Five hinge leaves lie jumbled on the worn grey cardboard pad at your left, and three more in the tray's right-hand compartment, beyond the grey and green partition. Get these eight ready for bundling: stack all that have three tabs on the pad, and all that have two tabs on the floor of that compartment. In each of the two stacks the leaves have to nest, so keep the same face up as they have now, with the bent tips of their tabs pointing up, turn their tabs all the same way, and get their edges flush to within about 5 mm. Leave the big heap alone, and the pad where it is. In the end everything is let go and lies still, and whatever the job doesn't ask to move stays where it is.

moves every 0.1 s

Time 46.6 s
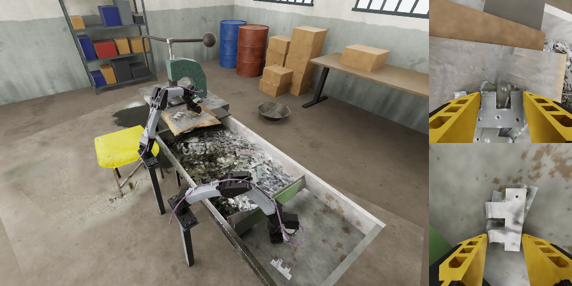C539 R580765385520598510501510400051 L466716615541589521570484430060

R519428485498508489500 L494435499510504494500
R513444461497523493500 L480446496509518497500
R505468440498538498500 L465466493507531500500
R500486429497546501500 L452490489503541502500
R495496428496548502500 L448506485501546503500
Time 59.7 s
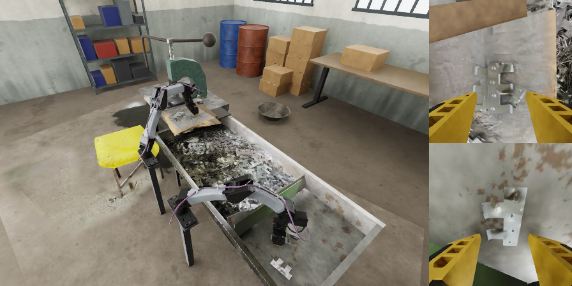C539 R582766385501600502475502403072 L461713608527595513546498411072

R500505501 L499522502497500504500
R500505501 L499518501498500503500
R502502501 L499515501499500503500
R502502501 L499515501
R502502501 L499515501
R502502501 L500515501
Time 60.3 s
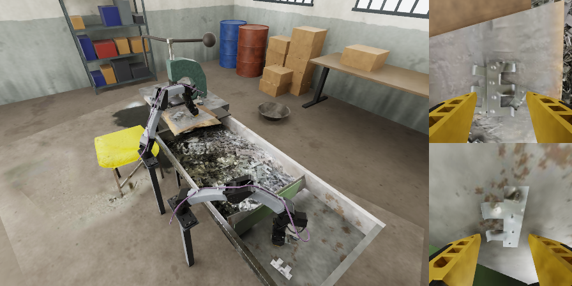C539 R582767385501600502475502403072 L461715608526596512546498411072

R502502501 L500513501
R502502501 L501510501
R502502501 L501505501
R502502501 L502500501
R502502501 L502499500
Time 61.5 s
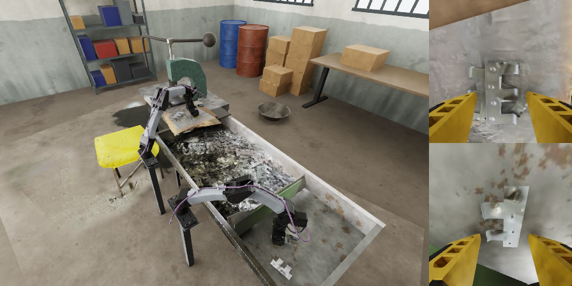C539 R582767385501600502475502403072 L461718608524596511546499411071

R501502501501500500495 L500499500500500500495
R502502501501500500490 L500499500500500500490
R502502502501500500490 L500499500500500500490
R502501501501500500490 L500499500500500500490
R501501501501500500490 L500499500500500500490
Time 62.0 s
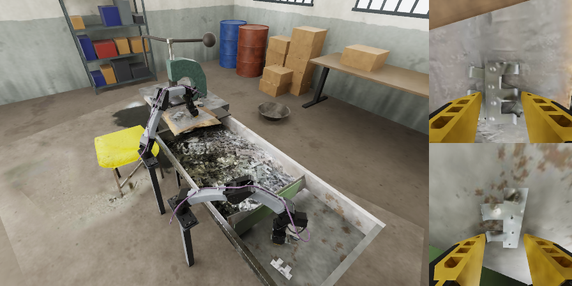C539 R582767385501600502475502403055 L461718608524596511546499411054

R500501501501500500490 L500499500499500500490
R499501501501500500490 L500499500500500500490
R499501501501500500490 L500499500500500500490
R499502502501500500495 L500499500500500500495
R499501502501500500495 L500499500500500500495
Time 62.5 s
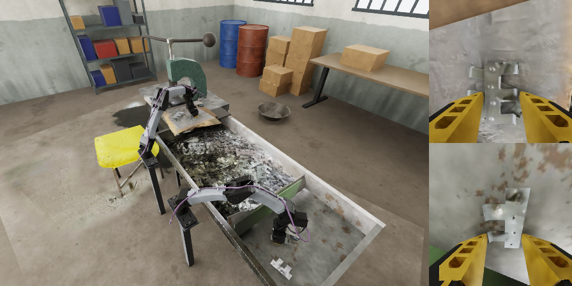C539 R583767385501600502475502403051 L461718608524596511546499411051

R499501501501500500495 L499499500500500500495
R499501501501500500505 L499499500500500500505
R499501502
R499501502
R499501502
R499501501
R499501501
R499502501
R506484501500500496500 L500482500503500497500
R513467499499500493500 L500464500506500494500
R516449495499502490500 L493447501508496493500
R518430490499504488500 L487430502510493492500
R511436464498515490500 L464434507509478492500
R501445437497526493500 L440446514508464493500
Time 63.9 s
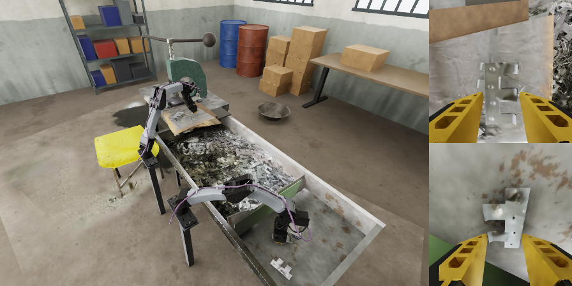C539 R584762382505600504471505404051 L458707608527595518554500416051

R494460422497532497500 L426471518505456495500
R488472420497534499500 L427492520503455496500
R490477436497530500500 L444501520504461495500
R489489453497525502500 L457501518505467495500
R489496470498519504500 L468495518508474495500
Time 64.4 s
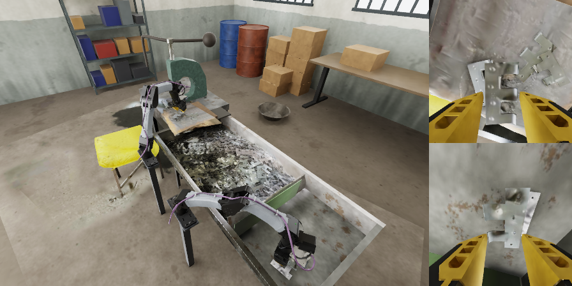C539 R581757354510600501439507421051 L433710611516596524587498450051

R489498477498515505500 L474490518509479495500
R491497482497511504500 L482492515509485496500
R494495485496508502500 L488495512508489497500
R495493488496506502500 L493496509507493498500
R497493491496505501500 L495494509507495498500
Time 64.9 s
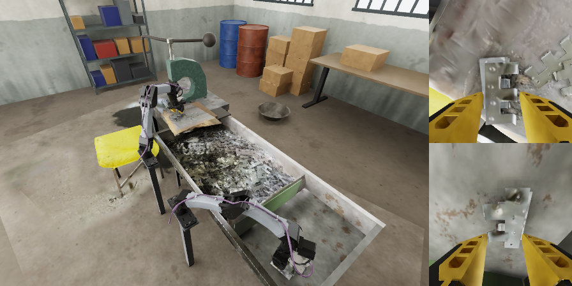C539 R580759352507600502433506426051 L429714613514596526593497463051

R497493492496504501500 L495490509507496498500
R497493492496504501500 L495490508507497498500
R497493492496504501500 L495490507507497498500
R497493492496504501500 L494490507506497499500
R497493492496504501500 L494488507506497499500
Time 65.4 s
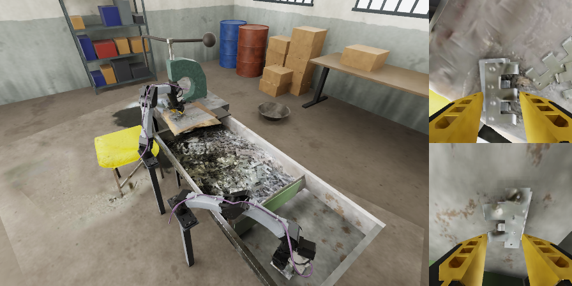C539 R580760352507600502432506427051 L429714614514595527593497463051

R497493492496504501500 L494487507507497499500
R497493492496503501500 L495487506506498499500
R498493492496502501500 L496488505505498499500
R499493494497501501500 L499491504503499499500
R500493496 L500497502
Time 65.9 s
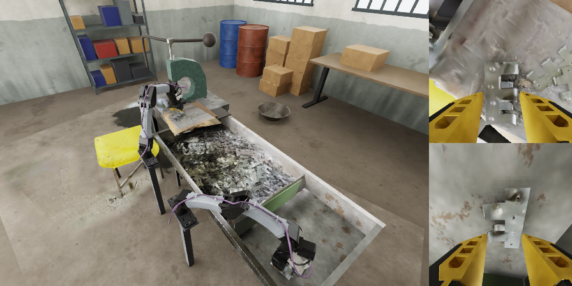C539 R579760350506600499430503428051 L427711616514594532594498465051

R501493498
R501493499
R502493499
R502494499
R502495500
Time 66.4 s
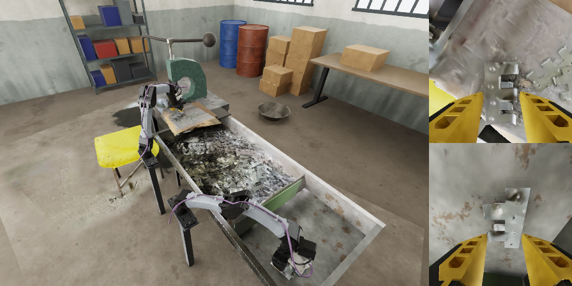C539 R579759350506600498430503428051 L427711616514593532594498465051

R501498500
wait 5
R498506501 L500505500499500500500
R496512502501500502500 L500511500497500500500
R494516502502500503500 L499515500496500501500
R493519503502500504500 L499519500495500501500
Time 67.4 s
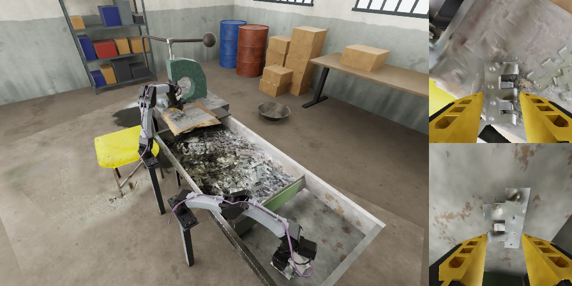C539 R579758349506600498430503429051 L427711616514593533594498466051

R492521503502500504500 L500521500494500501500
R492523504502500504500 L501523499494500501500
R492522504502500504500 L501522499494500501500
R492522504502500504500 L501519499494500501500
R492522504502500504500 L501517499495500501500
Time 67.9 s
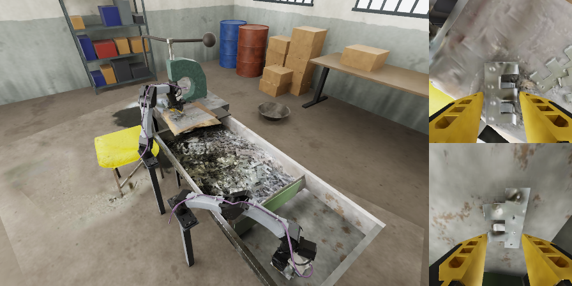C539 R579758349505600498430502429051 L427713616514594531594498466051

R492522504502500504500 L501516499495500501500
R492522504502500504500 L501515499496500500500
R492522504502500504500 L501514499496500500500
R493520503502500504500 L501512499496500500500
R495514502 L501508499
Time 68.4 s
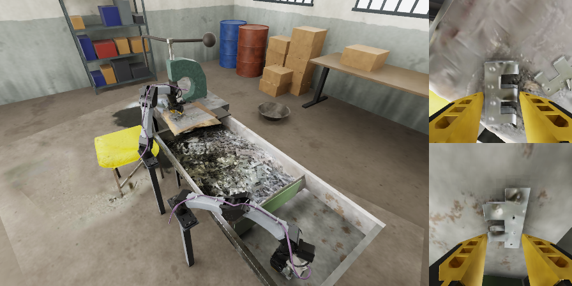C539 R577764350501600500430501429051 L427717616512595528594498466051

R498506501 L501503500
R501498500
R502496499 L501498500
R502496499
R502496499
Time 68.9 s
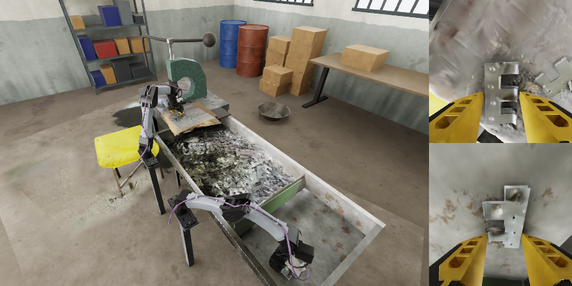C539 R576765350500600501430501429051 L427717616513595528594497466051

R502496499
R502496500
R502496499
R502496500
R502496500
R502497500
R502496499
R502497500
R502497500
R501497499
R501497499
R501497500
R501497500
R501497499
R501497499500500499514 L500500500500500500514
R501497500500500499511 L499500500500500500511
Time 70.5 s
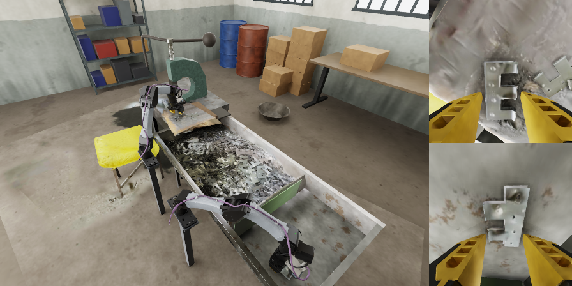C539 R576765350500600501430501429059 L427717616513595527594497466059

R501497500500500499507 L500500500500500500507
R502497500
R503495499
R503495499
R503495499
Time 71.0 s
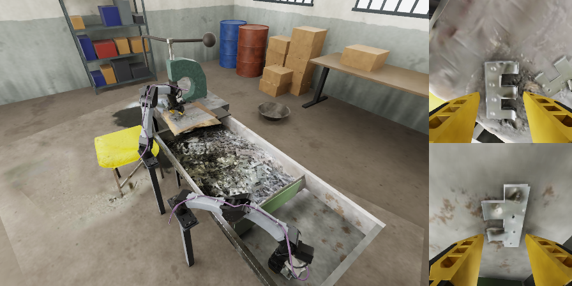C539 R576765350500600501430501429063 L427717616513595527594497466063

R502496499
R501498500
hold
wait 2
R506483498498500497500 L500484500504500499500
R512463495497500493500 L500467500508500497500
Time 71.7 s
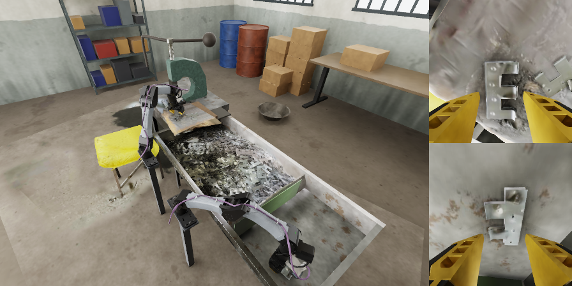C539 R577763350502600500430501429063 L427717616513595527594497466063

R515439494495499489500 L511457494509497496500
R514423494494498488500 L522448487509494495500
R507408497491492485530 L542458477504488496511
R499403501489487483530 L561475468497484497511
R491407505487482483516 L563488464494481499506
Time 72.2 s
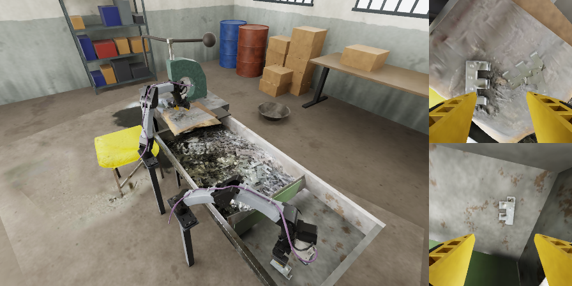C539 R578729349521597491435507424092 L442706610517594531596491474073

R496410504484480481500 L554497466491478500500
R496419513483477481500 L536506473491478503500
R493428524483476484500 L526509478492479504500
R487451546487475489500 L515511483495483504500
R486467565491474492500 L510511487497487504500
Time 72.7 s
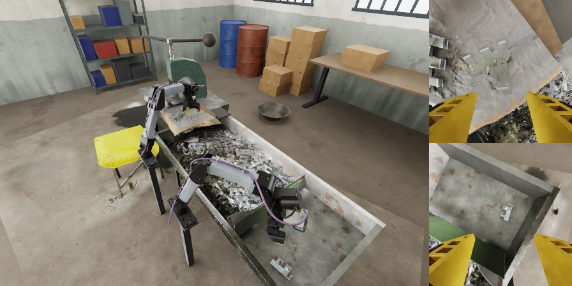C539 R570696358544588483457503410092 L460706600514596524599487494073

R484489581495474497500 L503511493499491504500
R484503585499476500500 L499512497501494504500
R484508585501477501500 L497511499501497504500
R482509584502477501500 L497511499502498505500
R481506585502476499500 L498511499502499505500
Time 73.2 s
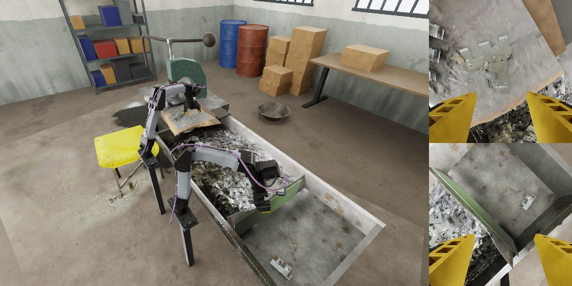C539 R558695392545589496487502401092 L460708599513596523599487500073

R479503587501475498500 L498511499502500505500
R479502588501474498500 L498511499502500504500
R479503588501474498500 L498511499501500504500
R478504586501474497500 L499510499502500504500
R477505585500474497500 L499509499502500504500
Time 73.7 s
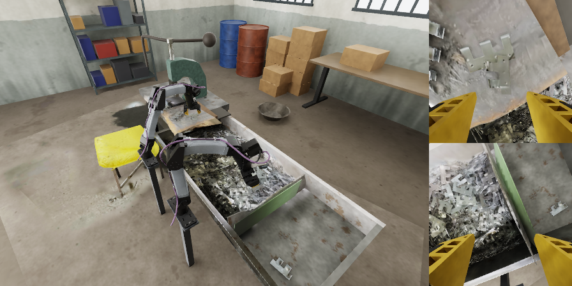C539 R546696428543589513525502403092 L460709599511597523599489501073

R480506579500476497500 L499508499502500504500
R484507573500479496500 L500504500
R488508560500484497500 L500501502
R492509551499488497500 L499501502
R497510539499492497500
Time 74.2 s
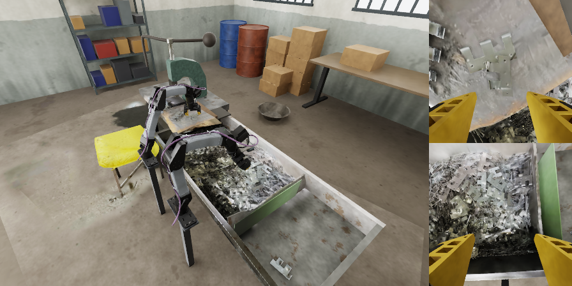C539 R536695454540588526552502415092 L460710599508596525600491500073

R501511532498494498500
R504512525498497499500
R506513521498498499500
R508510517
R509508515
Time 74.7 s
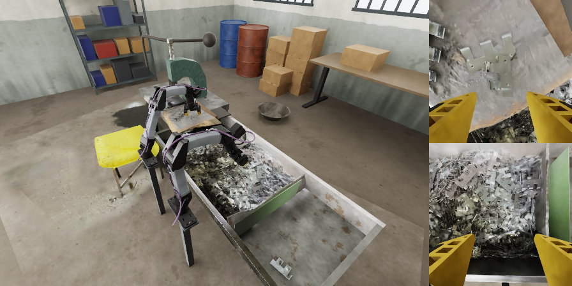C539 R533696460539588528557501418092 L460711599508596525600491500073

R510508512
R510509510
R510508510
R510508509
R510508509
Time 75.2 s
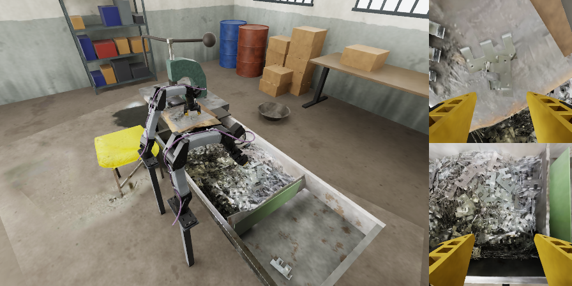C539 R534698461539588528557500418092 L460711599508596525600491500073

R509506508
R507501506
R505496504
R503494503
R502496501
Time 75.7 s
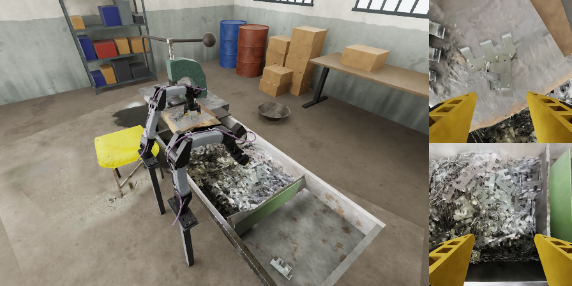C539 R536699463540587527556499417092 L460711599508596525600491500073

hold
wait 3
L500505499498500501500
L500510499497500502500
L500516499496500503500
L501518499496500504500
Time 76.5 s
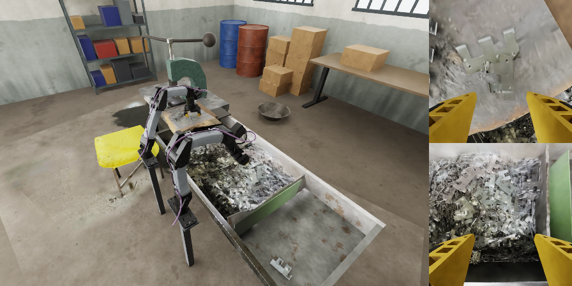C539 R536698463541587527556499417092 L460715599506597522600494501073

L501514499497500503500
L501511499497500503500
L501505499
L502502500
L502500500
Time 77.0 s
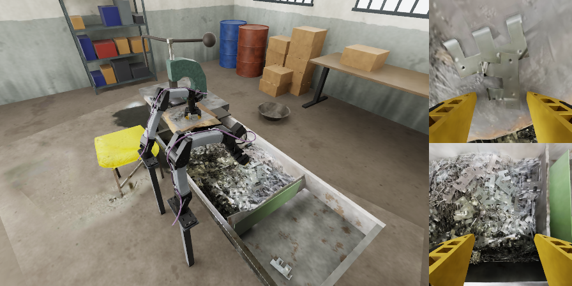C539 R536698463541587527556499417092 L460720599503598519600497501073

L502501500500500501500
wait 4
L502500500
L502500500
hold
hold
hold
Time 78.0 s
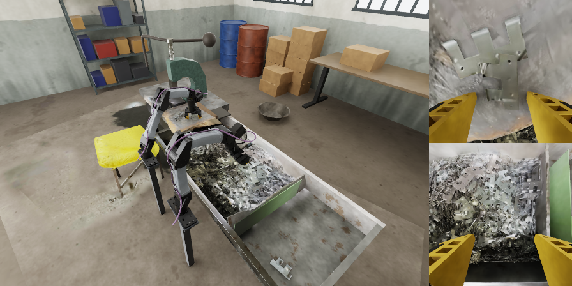C539 R536698463541587527556499417092 L460720599503598519600497501073

hold
hold
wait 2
L500501499499501500495
L500501499499501500495
L499501499499501500490
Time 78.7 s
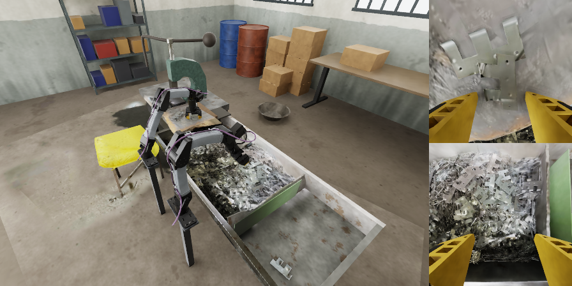C539 R536699463541587527556499417092 L461720599503598520600497501067

L498501499499500500490
L498501499499500500490
L497501499499500501490
L497501499499500501490
L497501499499500501490
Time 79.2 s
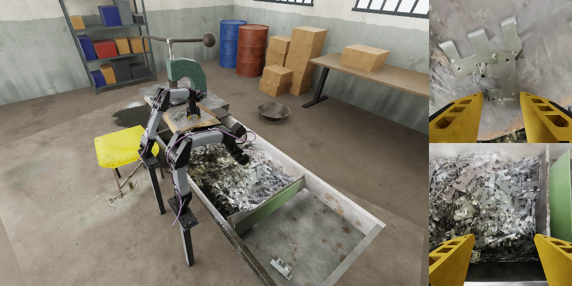C539 R536699463541587527556499417092 L461720599503598520600497501052

L497501499499500501490
L496501499499500501495
L497501499499500501495
L497501499499500501495
L498501498499500501505
L498501498
L498501498
L498501498
L498501498
L498501498
L498501498
L498501498
L498501498
L498501498
L498501498
L499484499503500498500
L499468499506500495500
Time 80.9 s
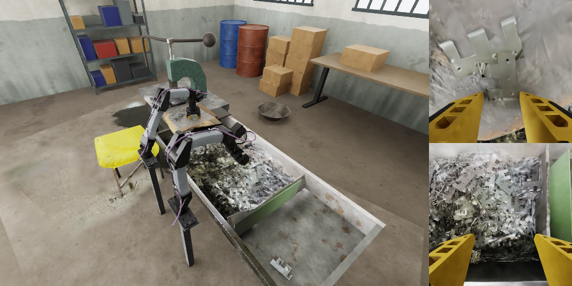C539 R536699463541587527556499417092 L461720599503598520600497501051

L497451497508500494500
L495433495511500492500
L486431486515499489500
L478433478519498487500
L473453472518497489500
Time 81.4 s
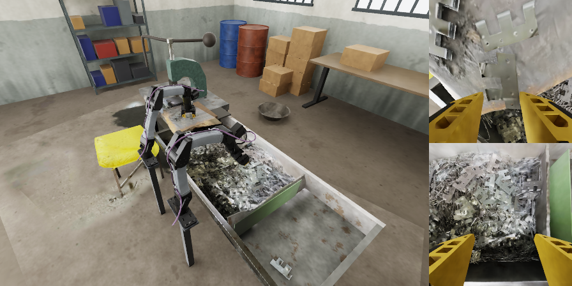C539 R536699463541587527556499417092 L450709587501598518600499501051

L479470478518496490500
L490484489517496490500
L496491494516496490500
L502491502516496489500
L506489506516497488500
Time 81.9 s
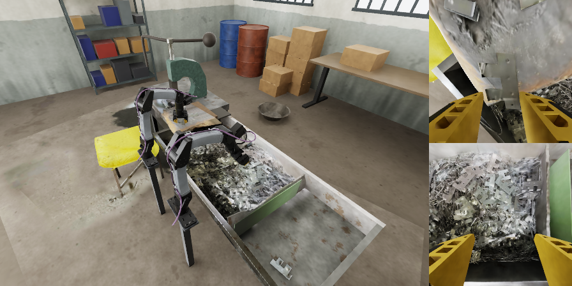C539 R536699463541587527556499417092 L439713575496598518600504502051

L512488513516497488500
L516489516515498488500
L519487519515498488500
L519485519515498488500
L519483519514498488500
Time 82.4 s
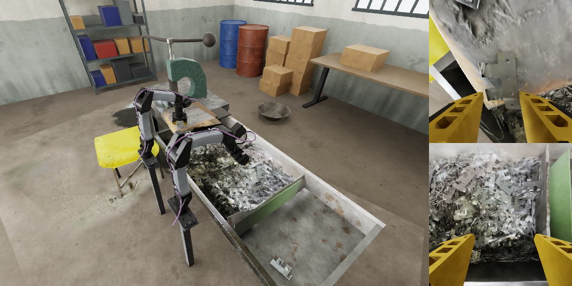C539 R536699463541587527556499417092 L437717573495598519600504503051

L518481519514498488500
L518480518514498489500
L517481518513498489500
L517481517513498489500
L517481517513498489500
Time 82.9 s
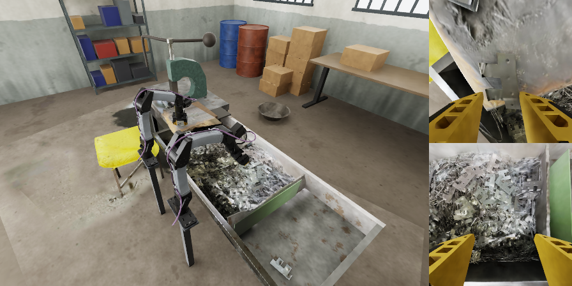C539 R536699463541587527556499417092 L438717574497598521600503504051

L516481516512498490500
L514483514511499491500
L511488512508499493500
L508494509505500495500
L505498506503500498500
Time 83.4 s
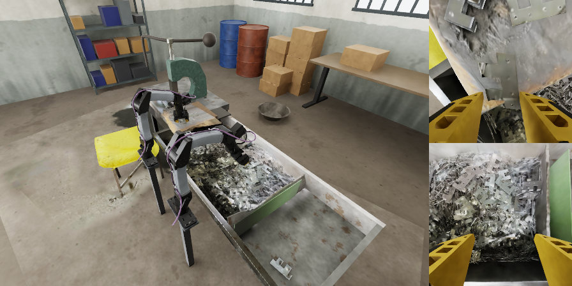C539 R536699463541587527556499417092 L441712577504595530600494505051

L502500503
hold
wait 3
L500507499498500501500
L500512498496500503500
L500516498495500503500
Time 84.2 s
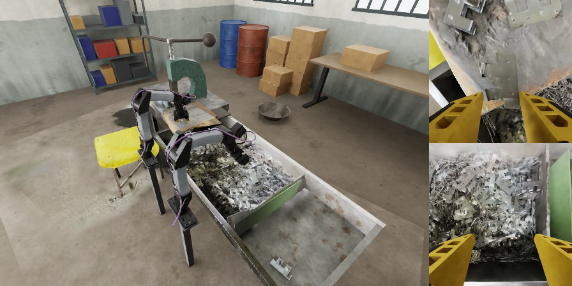C539 R536699463541587527556499417092 L442713578504595531600494505051

L500520498494500504500
L500521498494500505500
L500520498494500504500
L500517498495500503500
L500514498495500503500
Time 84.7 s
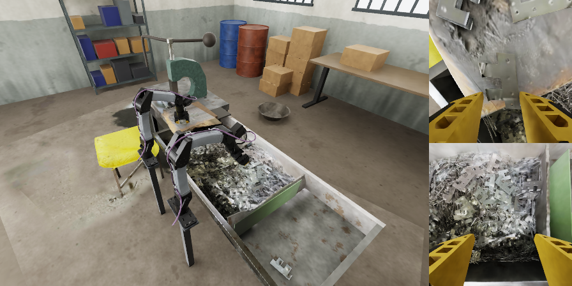C539 R536699463541587527556499417092 L441716578502596529600496505051

L501513498495500503500
L500513498496500502500
L500511499496500502500
L501509499496500502500
L501509499496500502500
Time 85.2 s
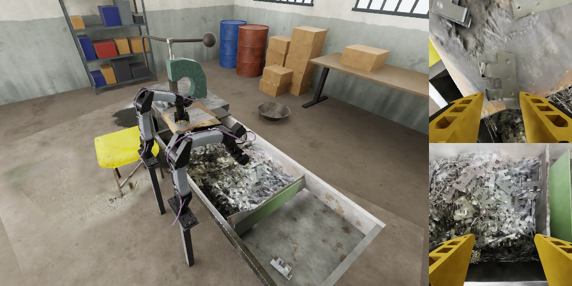C539 R536699463541587527556499417092 L441718578500596527600498505051

L501507499497500501500
L501503499
hold
hold
hold
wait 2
